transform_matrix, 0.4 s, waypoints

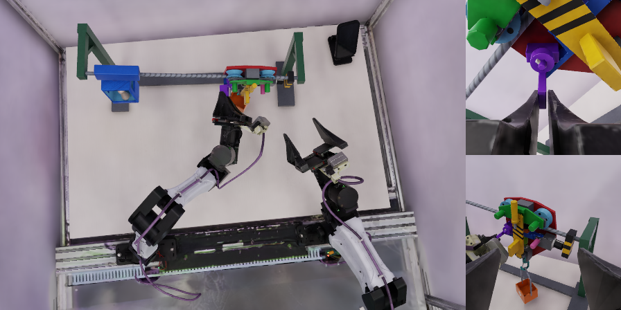R 282 -195 365, 83 36 42, 40 -92 0, 86. L 429 -3 275, 95 -20 22, 6 -58 -82, 8. Camera 40 21 1391, 19 -3 -98, -10 -99 1
right matrix: -0.385 0.401 0.831 0.282 -0.170 -0.916 0.364 -0.195 0.907 -0.001 0.421 0.365; gripper: 0.086
left matrix: -0.293 0.065 0.954 0.429 -0.792 -0.575 -0.205 -0.003 0.535 -0.815 0.220 0.275; gripper: 0.008

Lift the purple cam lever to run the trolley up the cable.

right matrix: -0.384 0.401 0.832 0.282 -0.169 -0.916 0.364 -0.195 0.908 -0.001 0.419 0.365
left matrix: -0.262 0.103 0.960 0.429 -0.939 -0.255 -0.229 0.002 0.221 -0.961 0.164 0.283; gripper: 0.001
